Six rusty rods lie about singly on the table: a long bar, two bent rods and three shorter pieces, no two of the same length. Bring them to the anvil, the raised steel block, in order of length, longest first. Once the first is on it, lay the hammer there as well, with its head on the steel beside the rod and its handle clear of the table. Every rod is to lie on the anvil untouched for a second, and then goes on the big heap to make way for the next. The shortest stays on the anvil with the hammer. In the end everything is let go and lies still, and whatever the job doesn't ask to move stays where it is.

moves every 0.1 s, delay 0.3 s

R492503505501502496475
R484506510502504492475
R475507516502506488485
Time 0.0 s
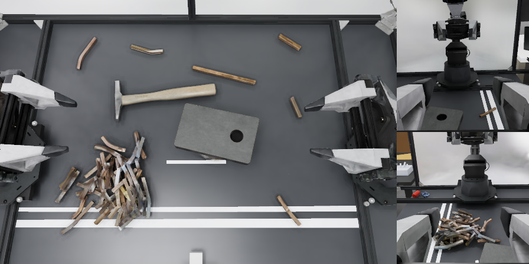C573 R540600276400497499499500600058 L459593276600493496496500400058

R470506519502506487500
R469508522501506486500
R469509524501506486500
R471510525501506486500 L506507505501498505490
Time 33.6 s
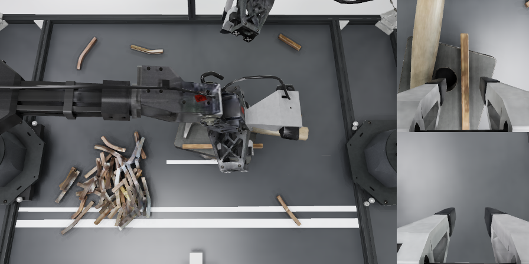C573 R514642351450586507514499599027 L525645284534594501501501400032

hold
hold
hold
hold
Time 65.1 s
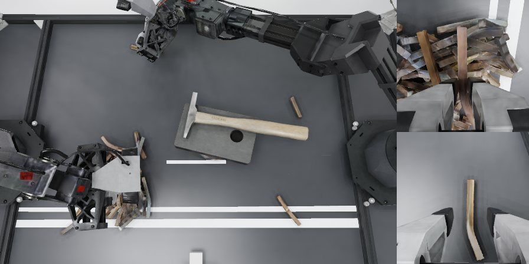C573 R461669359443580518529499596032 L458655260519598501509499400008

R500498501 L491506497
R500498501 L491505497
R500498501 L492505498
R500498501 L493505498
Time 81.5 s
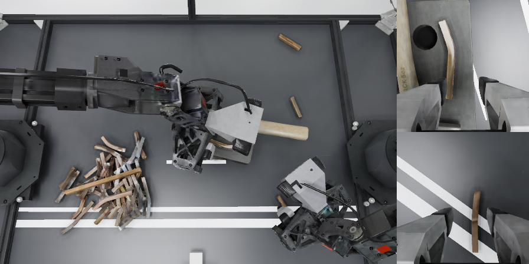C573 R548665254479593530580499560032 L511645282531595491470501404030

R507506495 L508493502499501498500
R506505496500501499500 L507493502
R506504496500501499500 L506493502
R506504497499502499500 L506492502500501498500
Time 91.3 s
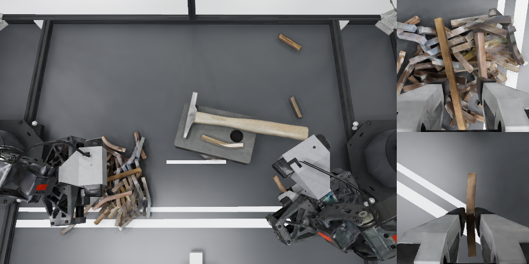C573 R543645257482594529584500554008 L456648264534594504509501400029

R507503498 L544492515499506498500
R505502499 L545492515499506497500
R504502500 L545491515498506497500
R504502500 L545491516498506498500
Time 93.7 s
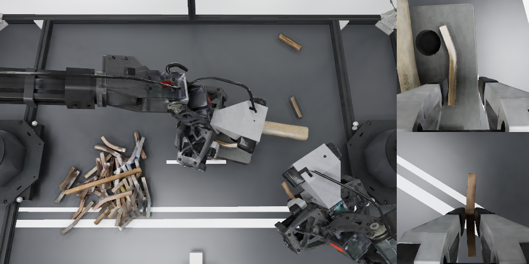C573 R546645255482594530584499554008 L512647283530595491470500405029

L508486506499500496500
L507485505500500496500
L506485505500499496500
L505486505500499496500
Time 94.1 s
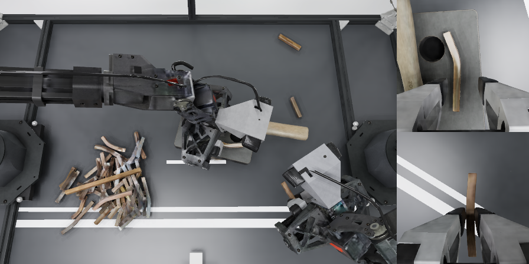C573 R546645255482594530584499554008 L514647284530595490469500405029

L505485504500499496500
L505485505500499496500
L504487504500500497500
L502490503
L502490501
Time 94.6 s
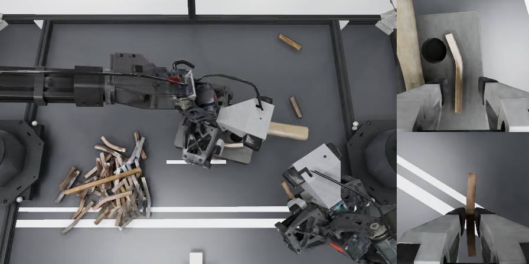C573 R546645255482594530584499554008 L514647284531595490469500405029

L501492499
L500495499
L500498499
hold
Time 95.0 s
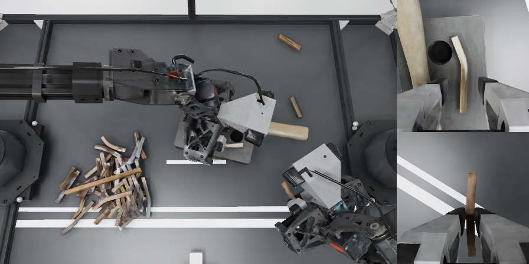C573 R546645255482594530584499554008 L515644285532594490469501405029

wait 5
L499503500
L499506499
L498508500
L497511500
L496512501
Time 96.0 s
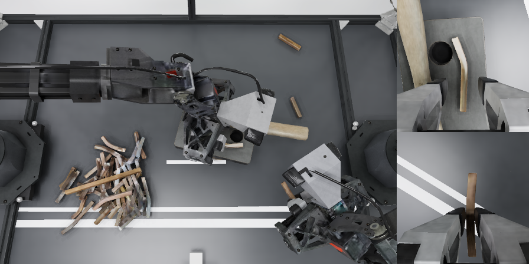C573 R546645255482594530584499554008 L515644285533594490469501405029

L496512500
L496512499
L496513499
L496512500
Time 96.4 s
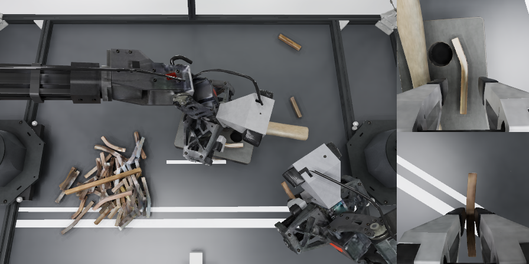C573 R546645255482594530584499554008 L515645285534594490469501405029

L496513500
L497516500
L497515500
L497517500
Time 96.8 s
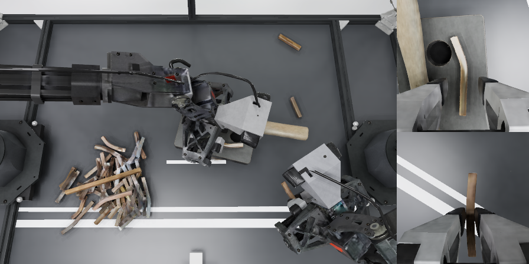C573 R546645255482594530584499554008 L515647285534593490469501405029

L497518500
L497519500
L496519500
L496520500
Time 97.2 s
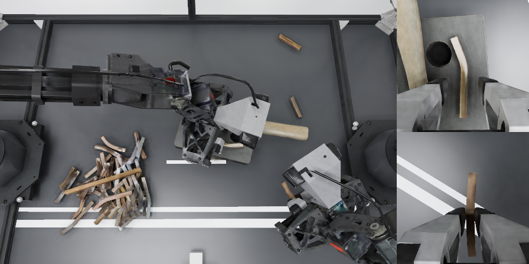C573 R546645255482594530584499554008 L515648285535593490469502405029

L496520500499499503500
L496519500499499503500
L495520499500500503500
L496519500
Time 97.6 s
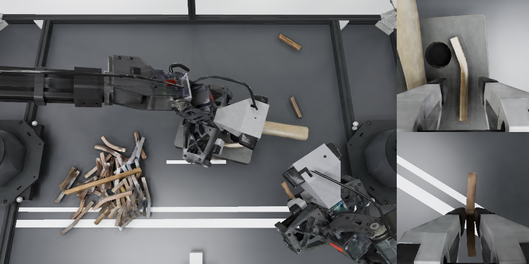C573 R546645255482594530584499554008 L515650285536593490469502405029

L496520499500500503500
L496520500500500503500
L495520500500500503500
L495520500500500503500
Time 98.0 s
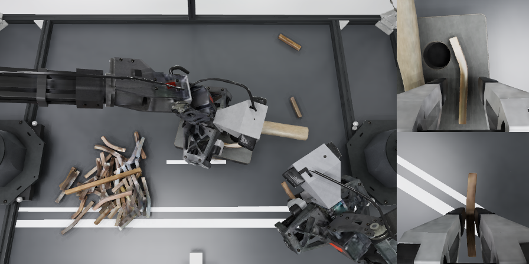C573 R546645255483594530584499554008 L515652285536593490470502405029

L495518499499500504500
L496516500500500504500
L496514500500500503500
L497512500
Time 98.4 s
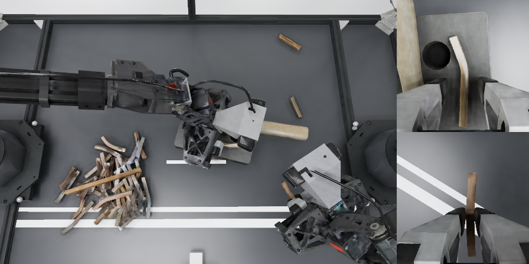C573 R546645255483594530584499554008 L515654285536593490470502405029

L497512500
L496512500500500503500
L497510500
L497508500
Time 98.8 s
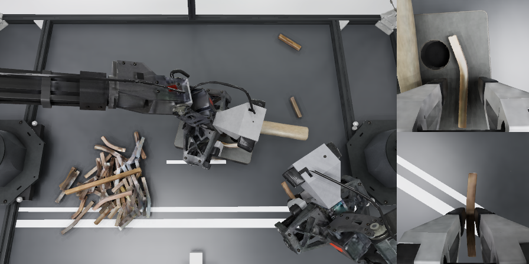C573 R546645255483594530584499554008 L515655285535593490470502405029

L500500500500500500500
hold
L499500500
L499499500
L499497500
L499496501
L499497500
L498497501500500500470
L499497500500500500470
L500497500500500500484
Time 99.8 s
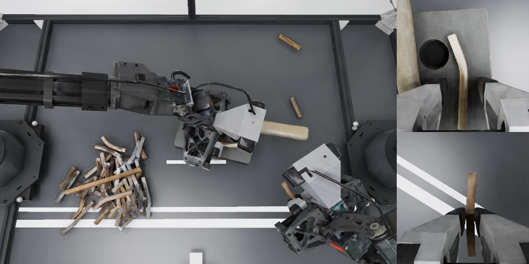C573 R546645255483594530584499554008 L515655285535593490470501405029

L499497500500500500493
L499497500500500500493
L500497500500500500493
L500497500
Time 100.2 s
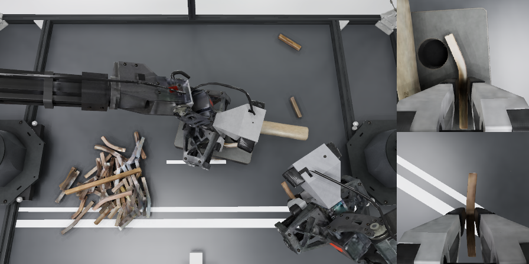C573 R546645255483594530584499554008 L515655285534593490470501405007

L501498501
L501497500
L501497501
L501497501
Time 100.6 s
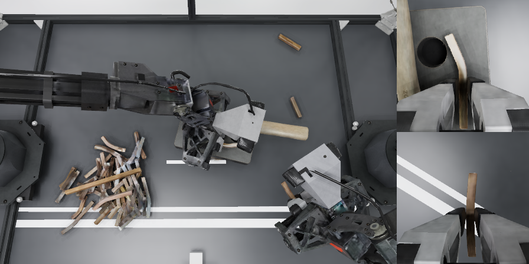C573 R546645255483594530584499554008 L514655285534594490470501405007

L501497501
L501498501
L501497501
L501498501
L501498501
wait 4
L501490499
L500482499
L496472498
L491468496500499500493
L479477492501496500493
L470488488501494500493
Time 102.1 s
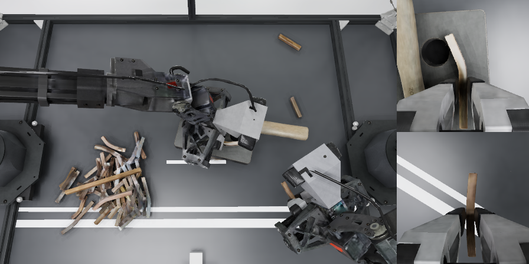C573 R546645255482594530584499554008 L514649285534593490469501405007

L463502483500494502493
L461510482500495502493
L460514482500495502493
L460516483500494503493
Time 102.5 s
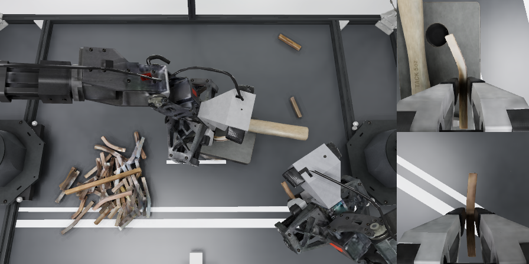C573 R546645255482594530584499554008 L506641284537593493477502403007

L460517483501494503493
L460519483501494503493
L460519483501495503493
L460520484500495503493
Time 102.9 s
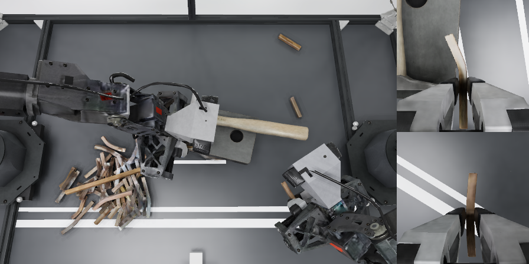C573 R546645255482594530584499554008 L493643279537593496486501401007

L459520485500495503493
L459521486501494503493
L459521485501494504493
L459522485501495504493
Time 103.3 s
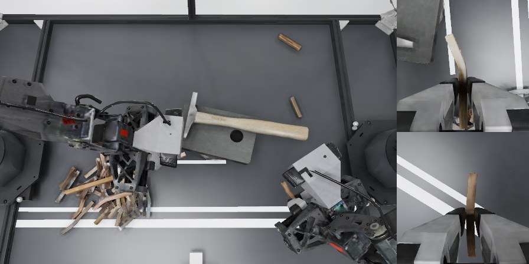C573 R546645255482594530584499554008 L481646274538593498495500400007

L458522485501495504493
L461521487502496504493
L471519491502498504493
L475518493502499505493
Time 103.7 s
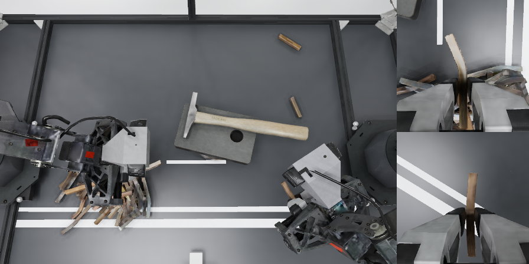C573 R546645255482594530584499554008 L468649269538592501506498400007

L476518495502498505493
L477517494502499505493
L479517494502500505493
L481517496503500505493
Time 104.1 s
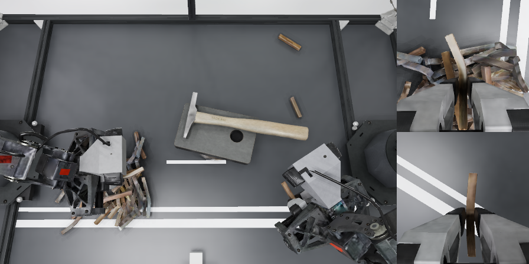C573 R546645255483594530584499554008 L461651266538592502511498401007

L483517498503500505493
L486516499503500505493
L487515499502500505493
L486515498502500505493
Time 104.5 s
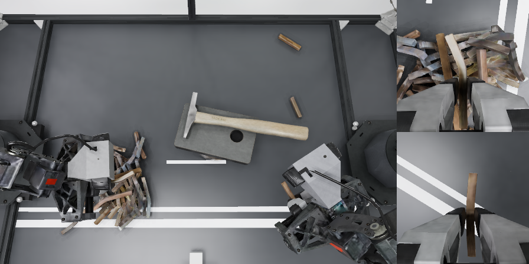C573 R546645255483594530584499554008 L457652264538593503513498401007

L487515499503501505493
L487515500503501505493
L488514500503501505493
L489514500503501505493
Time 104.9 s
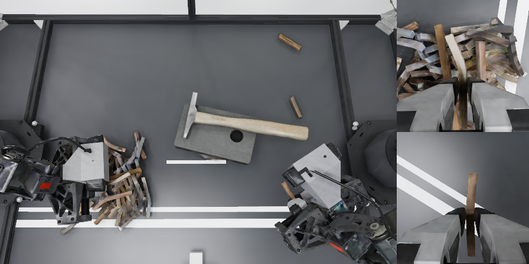C573 R546645255483594530584499554008 L455653263538593503515497401007

L491514500503501505493
L492514501502502505493
L493513502502502505493
L493513502503501505493
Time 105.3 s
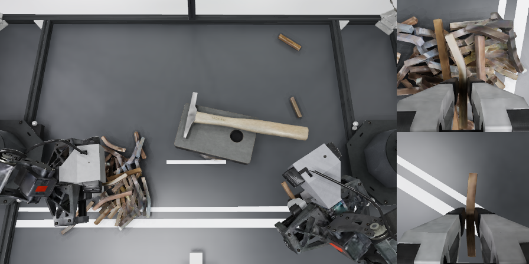C573 R546645255483594530584499554008 L454653263538593503516497401007

L493513503503501504493
L494511502502501504493
L496508500501501503493
L498504499
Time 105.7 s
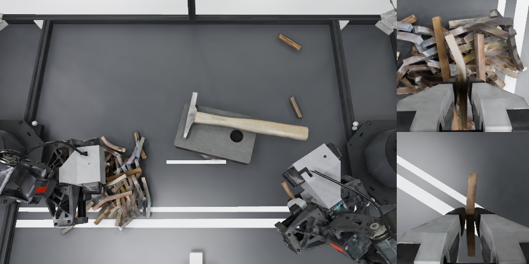C573 R546645255483594530584499554008 L453654263536593504515499401007

L498502499
hold
hold
hold
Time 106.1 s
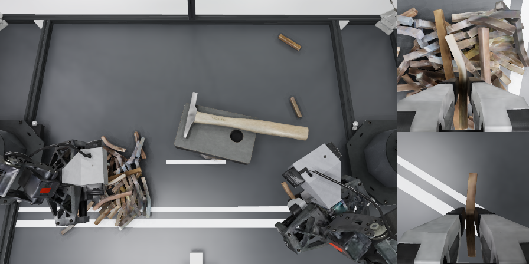C573 R546645255483594530584499554008 L452656263534594505515500401007

hold
L500504501
L500506500
L501505500
L502505500
L502506500
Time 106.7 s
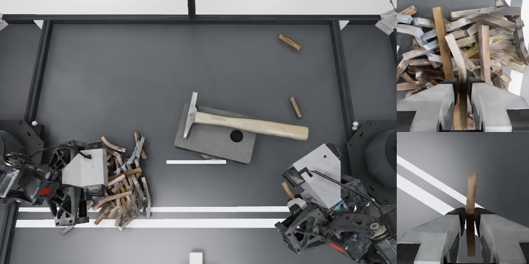C573 R546645255483594530584499554008 L451657263533594505514500401007

L501505500
L501505500
L501507501
L501505500
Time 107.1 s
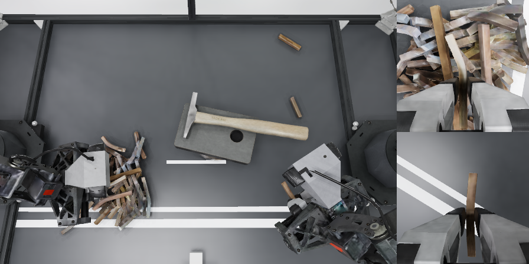C573 R546645255483594530584499554008 L451659263533594505513500401007

L501505500
L501506500
L501505500
L500506500
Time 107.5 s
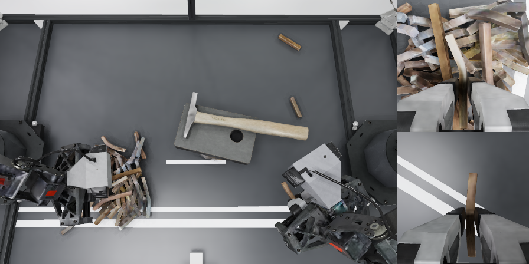C573 R546645255483594530584499554008 L451662263533594505514500401007

L501506500
L500506500
L500507501
L500500500500500500493
